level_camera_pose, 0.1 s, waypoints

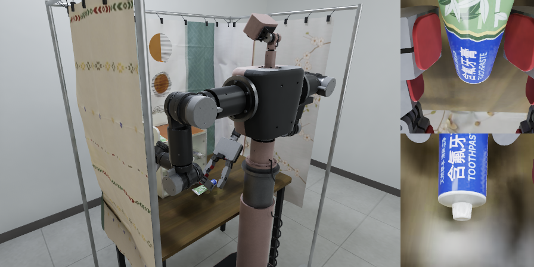R 61 734 1224, -48 75 -45, -69 0 72, 106. L 40 746 1201, 50 76 43, -65 0 76, 37. Camera 805, 0 34 94, 100 0 0
R515684556452575455431500572106 L510686550550576543435500576037

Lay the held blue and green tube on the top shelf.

R515684556452575455432500573106 L510687549550576542435500576036
